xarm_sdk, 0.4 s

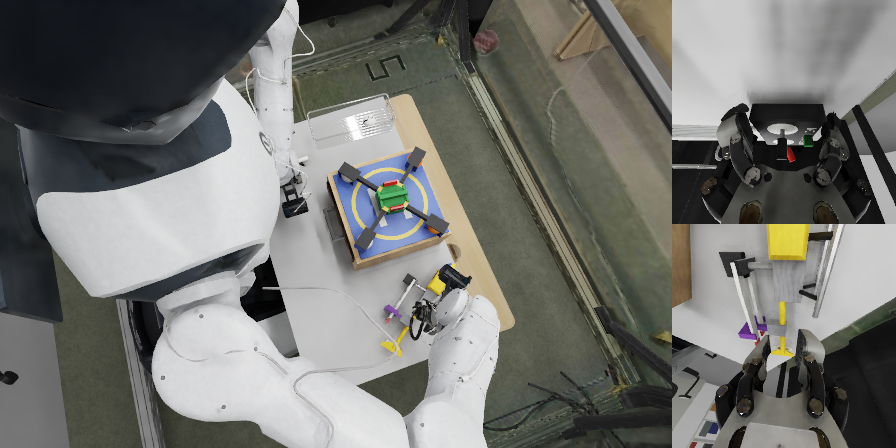R 361 -304 88, -10 9 -99, 59 -80 -14, 35. L 124 201 20, -1 25 -97, -100 -1 1, 94. Camera 145 -257 1072, 8 25 -96, 95 -32 0
right.set_servo_cartesian([361.4, -304.3, 87.7, -172.2, 1.5, 36.5])
right.set_gripper_position(250)
left.set_servo_cartesian([124.2, 201.3, 19.9, 179.5, 14.7, -89.5])
left.set_gripper_position(667)

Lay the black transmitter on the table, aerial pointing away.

right.set_servo_cartesian([361.5, -304.3, 87.8, -172.2, 1.5, 36.5])
right.set_gripper_position(242)
left.set_servo_cartesian([122.7, 200.9, 13.6, 179.4, 14.7, -89.6])
left.set_gripper_position(376)
